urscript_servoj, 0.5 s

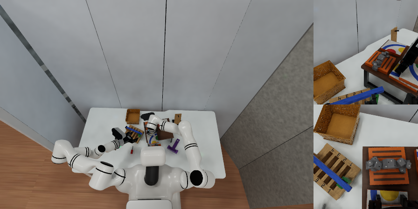R joints 96 103 -151 -59 79 68 60, 397 37 149, 25 6 -97, 23 -97 0, 41. L joints -23 -53 160 119 -142 19 71, 342 168 189, 60 -50 -63, -64 -77 1, 62. Camera -158 -34 1384, 55 3 -83, 4 -100 -1
servoj([1.6718, 1.8001, -2.6276, -1.0297, 1.3746, 1.1924, 1.0470]) # right
rq_move(86) # right
servoj([-0.4015, -0.9254, 2.7869, 2.0808, -2.4831, 0.3328, 1.2353]) # left
rq_move(0) # left

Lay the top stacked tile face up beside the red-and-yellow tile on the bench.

servoj([1.6980, 1.7430, -2.6127, -1.0977, 1.3570, 1.2072, 1.0928]) # right
rq_move(89) # right
servoj([-0.1258, -1.1229, 2.7277, 1.9854, -1.8832, 0.3789, 1.4687]) # left
rq_move(133) # left
